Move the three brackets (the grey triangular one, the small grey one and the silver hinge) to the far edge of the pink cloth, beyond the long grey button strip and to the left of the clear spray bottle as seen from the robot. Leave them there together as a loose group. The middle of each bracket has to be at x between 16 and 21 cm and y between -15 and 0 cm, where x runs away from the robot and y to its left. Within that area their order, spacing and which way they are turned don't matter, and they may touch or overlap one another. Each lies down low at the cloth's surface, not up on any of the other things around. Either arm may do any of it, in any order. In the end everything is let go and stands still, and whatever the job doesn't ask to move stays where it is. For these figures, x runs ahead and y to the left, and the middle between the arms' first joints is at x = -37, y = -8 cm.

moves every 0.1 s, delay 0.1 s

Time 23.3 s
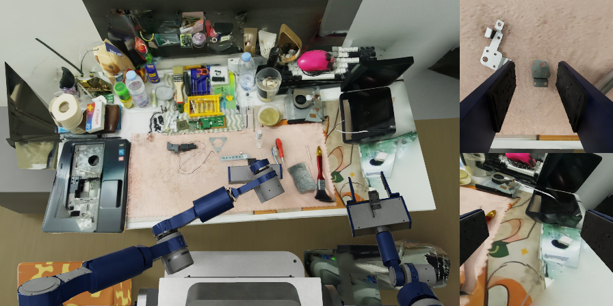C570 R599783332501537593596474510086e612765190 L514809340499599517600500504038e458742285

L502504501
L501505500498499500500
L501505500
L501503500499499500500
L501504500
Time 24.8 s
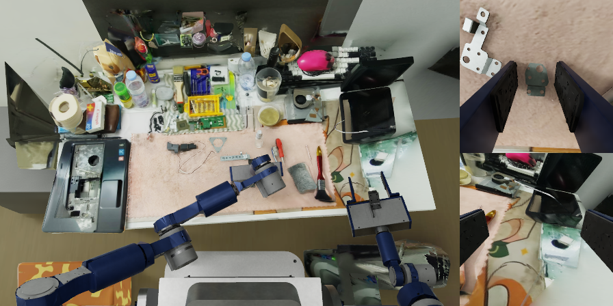C570 R599783332501537593596474510086e612765190 L515815341499599512600500508034e460737287

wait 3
L500501501500500499495
L500501501500500499495
L500501500500499500492
L500500500500500500495
L499500500500499500492
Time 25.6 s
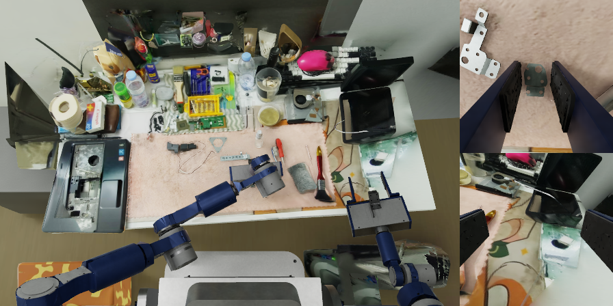C570 R599783332501537593596474510086e612765190 L516815341499599512600500508026e460737287

L500499500500499500492
L500500500500500500492
L500500500500500500492
L500500500500500500495
L500500500500500500495
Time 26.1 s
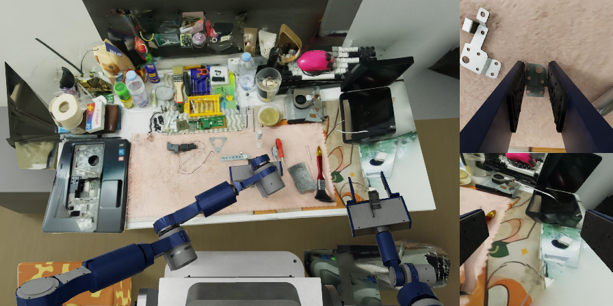C570 R599783332501537593596474510086e612765190 L515815341499599512600500509020e460737287

L500500500500500500506
hold
hold
hold
L500497500
L500493500
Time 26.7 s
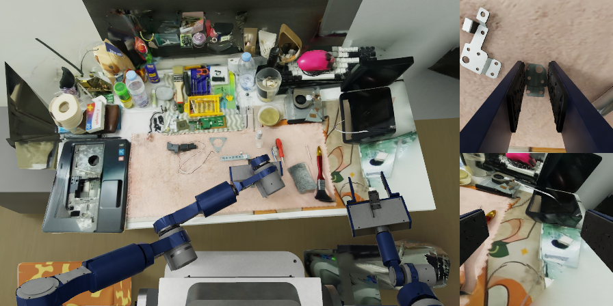C570 R599783332501537593596474510086e612765190 L515815341499599512600500509020e460737287

L500489500
L500487500
L500487500
L500489500
L500494500
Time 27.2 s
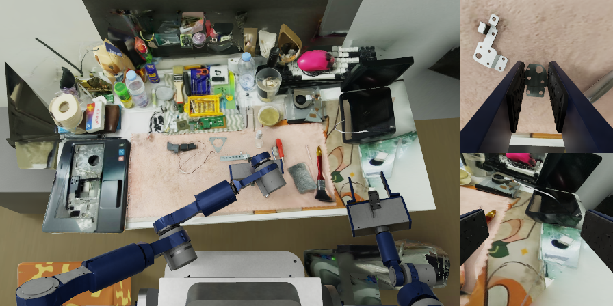C570 R599783332501537593596474510086e612765190 L515810341499599511600500509020e460737287

hold
hold
hold
L499501502500501500500e500499501
L496502507500504500500e497499503
L492503515501508499500e494500506
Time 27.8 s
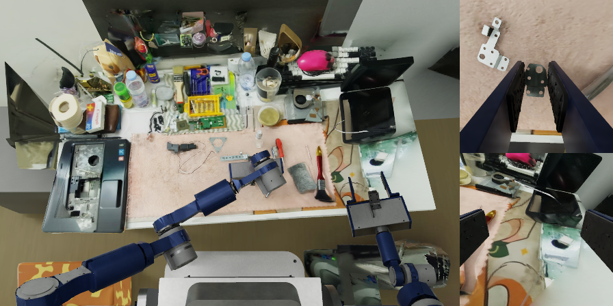C570 R599783332501537593596474510086e612765190 L515809341499599511600500508020e460737287

L488504522501511499500e490502507
L485505527502513499500e489500510
L483504532503515499500e486502510
L479503534503515499500e485501511
L479500535504514498500e484502510
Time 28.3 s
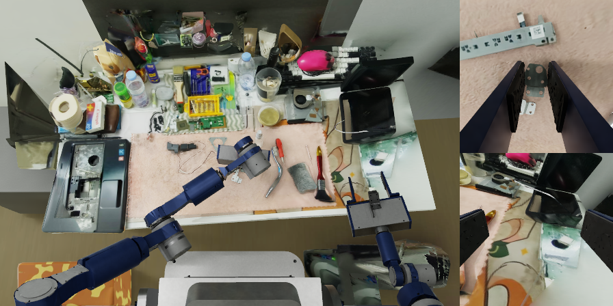C570 R599783332501537593596474510086e612765190 L509811353504599514599498484020e454737292

L478499534505514499500e484503509
L479498532505513500500e486501509
L482497528505510500500e488500507
L486496521504507500500e491501505
L491498512502504500500e494501503
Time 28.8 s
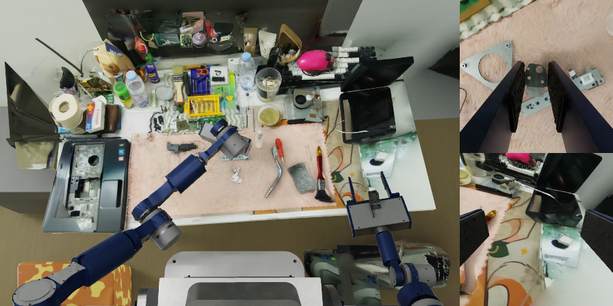C570 R599783332501537593596474510086e612765190 L498810370510597520591499459020e447737297

L497499504e498501501
hold
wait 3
L500502500
L500504500
L500504501
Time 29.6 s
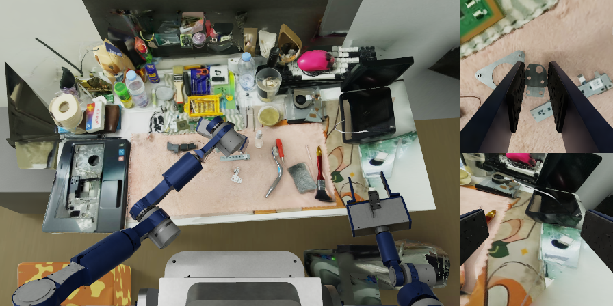C570 R599783332501537593596474510086e612765190 L496810374511597522590500456020e446737298

L500505500
L500505500
L500503500
L500503500
L500504500
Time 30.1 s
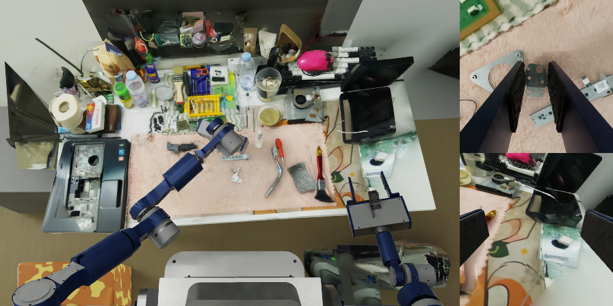C570 R599783332501537593596474510086e612765190 L496812374511597522590500456020e446737298

L500503500
hold
hold
hold
hold
L500500500500500500514
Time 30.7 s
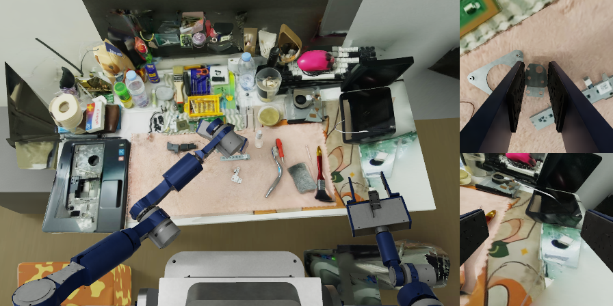C570 R599783332501537593596474510086e612765190 L496813374511597522590500456020e446737298

L500500500500500500510
hold
hold
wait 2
L501495500
L500490500
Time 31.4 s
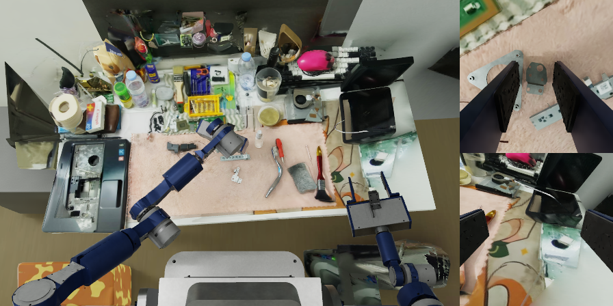C570 R599783332501537593596474510086e612765190 L496813374511597522590500456031e446737298

L500488500500500500516
L500487500500500500516
L500488500
L500493500
hold
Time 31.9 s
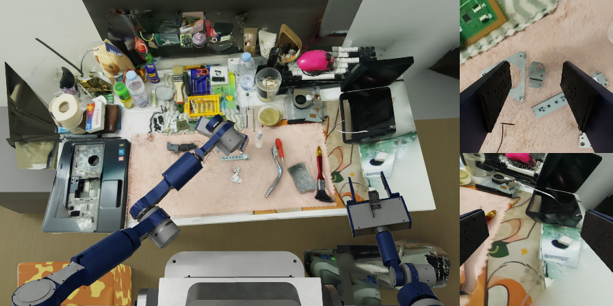C570 R599783332501537593596474510086e612765190 L496808374511597522590500456047e446737298

hold
hold
L502501493e499504498
L508504474497497501500e499513493
L514508452494496502500e500518489
L517509437493497503500e499523485
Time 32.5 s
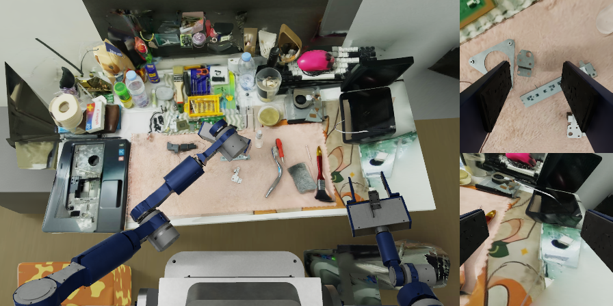C570 R599783332501537593596474510086e612765190 L499807366510598520591499459047e445740296

L516509436493498503500e500521485
L510506455495499502500e500513489
L504502482e500505496
L500501497
hold
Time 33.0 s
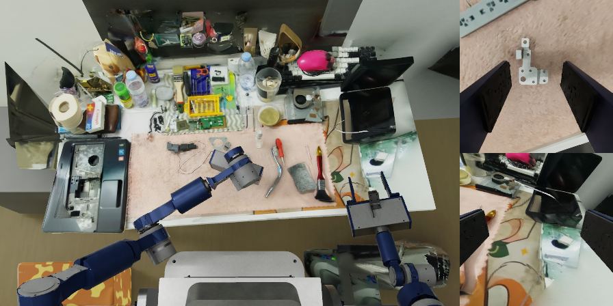C570 R599783332501537593596474510086e612765190 L504810344506599511592499462047e445748290

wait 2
L500502500
L500504501
L500505501
L500505501
L499504501
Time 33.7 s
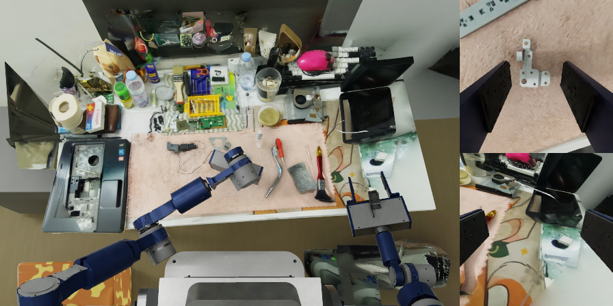C570 R599783332501537593596474510086e612765190 L504811344506599511592499462047e445748291

L499504500
L500503500
L500503500
L500504500
L500504500
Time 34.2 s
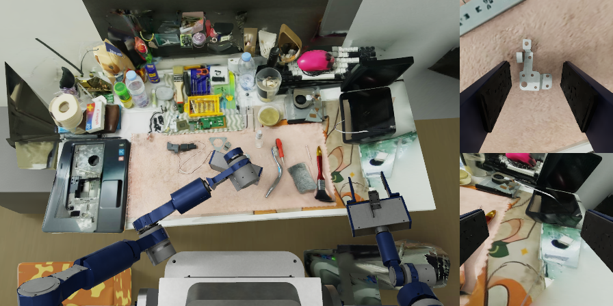C570 R599783332501537593596474510086e612765190 L504813344506599511592499462047e445749290

L500503500e504502496
L500503500e504502495
L500504500
L500503500
hold
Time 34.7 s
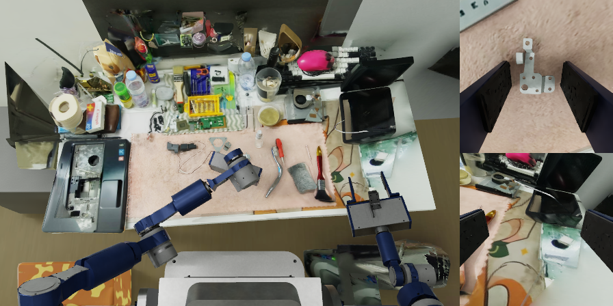C570 R599783332501537593596474510086e612765190 L503815345505599511592499462047e445749289

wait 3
L501501500500501500495
L501501500501501500495
L500500501501500500492
L500500500500500500492
L500500500500500500492
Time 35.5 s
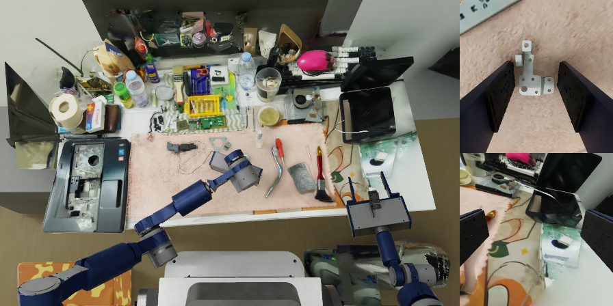C570 R599783332501537593596474510086e612765190 L504815345505599512592500461039e445750289

L501500500500500500492
L500500500500500500492
L500500500500500500492
L500500500500500500495
L500500500500500500495
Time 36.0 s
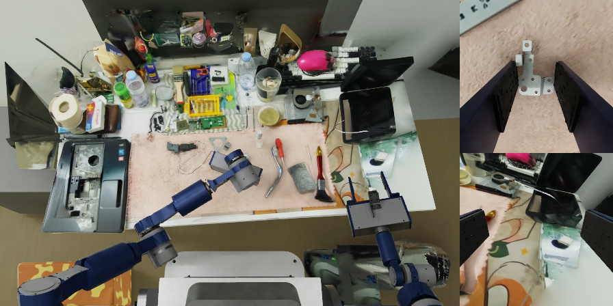C570 R599783332501537593596474510086e612765190 L504815345505599512592500461033e445750289

L500500500500500500506
hold
hold
hold
L500496500
L500492500
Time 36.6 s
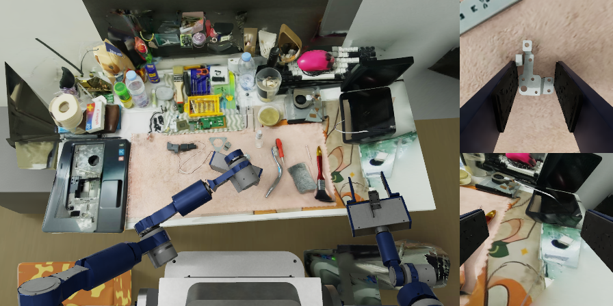C570 R599783332501537593596474510086e612765190 L504815345505599512592500461033e445750289

L500489500
L500487500
L501486500
L501487500
L500492500
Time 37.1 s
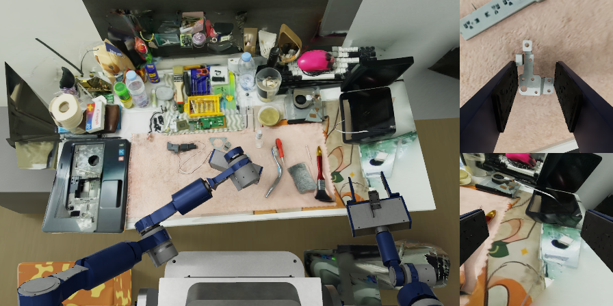C570 R599783332501537593596474510086e612765190 L503809345505599512592500461033e446749289

L500498500
hold
hold
L502501507501502499500e498498503
L504504523504506496500e493496508
L506506542509510494500e486495513
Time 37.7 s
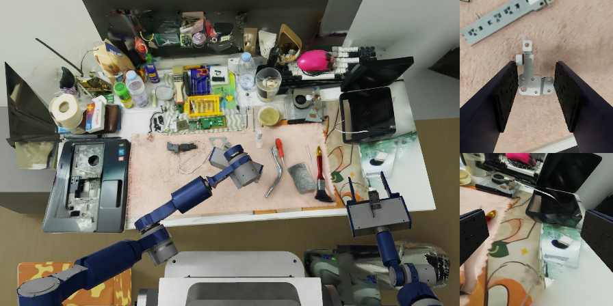C570 R599783332501537593596474510086e612765190 L504808347507599513591499458033e445747291

L505505555512512493500e482492517
L501501559513512493500e481491518
L497497552512510494500e483492515
L497496533508506497500e489495509
L499498512503501499500e496497504
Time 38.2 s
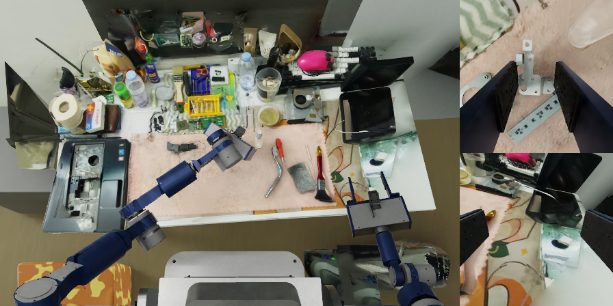C570 R599783332501537593596474510086e612765190 L506810373523593530580499441033e437744298

hold
hold
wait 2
L500502500
L500504501
L500505500
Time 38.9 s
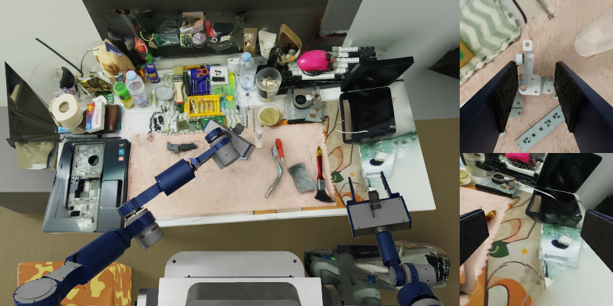C570 R599783332501537593596474510086e612765190 L506809375524592531580500440033e436743299

L500504500
L500504500
L500505500
L500504500
L500503500
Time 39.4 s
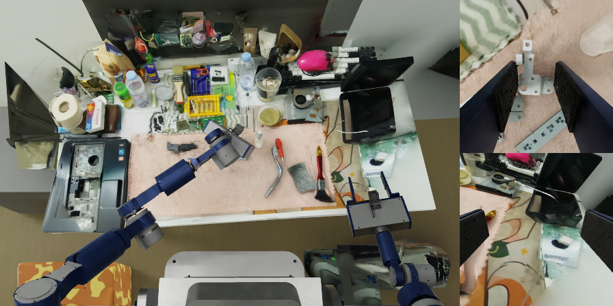C570 R599783332501537593596474510086e612765190 L505812376524592531580499441033e436743299

L500504500
L500504500
hold
hold
hold
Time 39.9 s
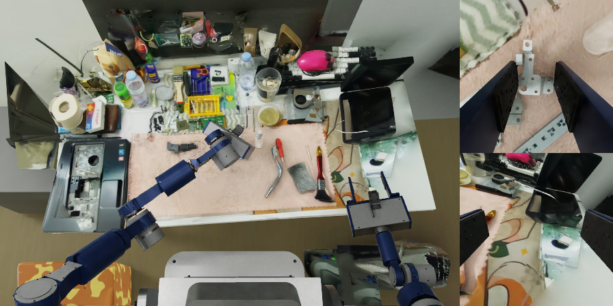C570 R599783332501537593596474510086e612765190 L505813376524592531580499441033e436744299

hold
L500500500500500500514
L500500500500500500509
hold
hold
hold
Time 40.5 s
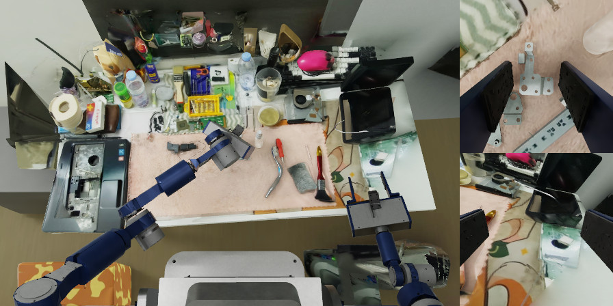C570 R599783332501537593596474510086e612765190 L505813376524592531580499441043e436744299

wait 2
L500495500
L500490500
L500488500
L500486500
L500487500
L500493500
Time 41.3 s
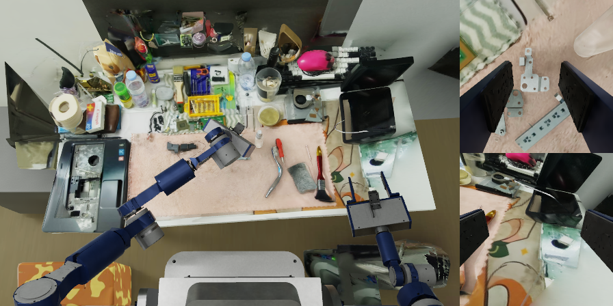C570 R599783332501537593596474510086e612765190 L506808375524592532580500440043e436743299

hold
hold
hold
L498499500e497501500
L491496500e491504501
L482491499499498499500e482508502
